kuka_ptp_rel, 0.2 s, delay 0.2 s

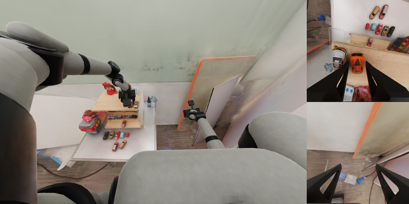R joints 7 15 1 -97 0 41 0, 580 -292 64, 72 -15 -68, 0 -98 22, 89. L joints -86 34 -97 -61 -28 -53 -38, 498 219 267, 0 1 -100, -20 98 1, 43. Torso joints 650. Base. Camera 67 61 693, 72 -1 -69, -2 -100 0

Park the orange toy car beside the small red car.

L: PTP_REL {A1 0.01, A2 0.00, A3 0.00, A4 0.41, A5 0.08, A6 0.03, A7 0.00}
L: GRIP(25.1)
